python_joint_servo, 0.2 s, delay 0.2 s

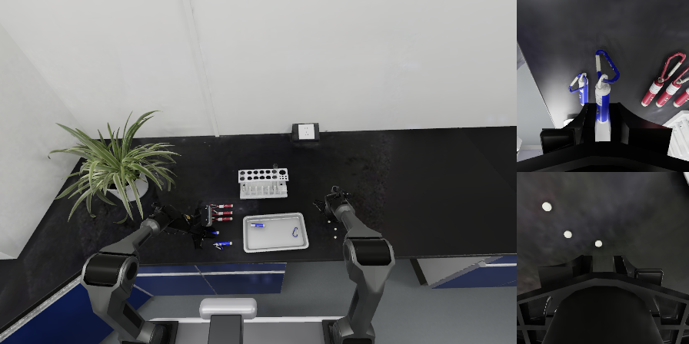R joints 0 114 -72 -14 40 48, 418 -337 40, 27 -17 -95, 62 78 4, 24. L joints -5 105 -60 -44 49 106, 339 153 66, 12 -53 -84, 99 15 5, 12. Camera -56 -58 921, 63 2 -77, 0 -100 -3
right.servo_j([-0.001, 1.982, -1.261, -0.247, 0.702, 0.836])
right.gripper.move(0.024)
left.servo_j([-0.090, 1.834, -1.050, -0.760, 0.858, 1.850])
left.gripper.move(0.012)

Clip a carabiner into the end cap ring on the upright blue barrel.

right.gripper.move(0.023)
left.servo_j([-0.088, 1.843, -1.069, -0.752, 0.820, 1.856])
left.gripper.move(0.000)
